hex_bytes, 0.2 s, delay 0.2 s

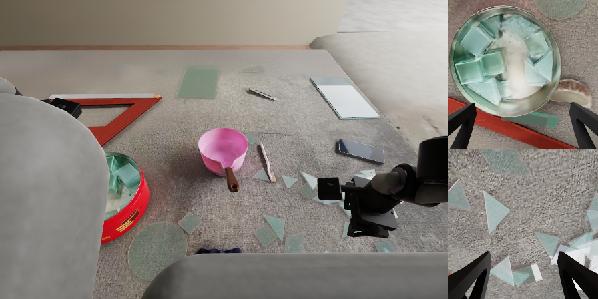R 287 468 234, -8 100 4, 25 -2 97, 63. L -352 332 316, 14 99 1, 0 1 -100, 89. Base. Camera 603, 0 72 70, 100 0 0

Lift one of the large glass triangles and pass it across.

83072A96482C7B97FC4C6800800800800800800031800800800
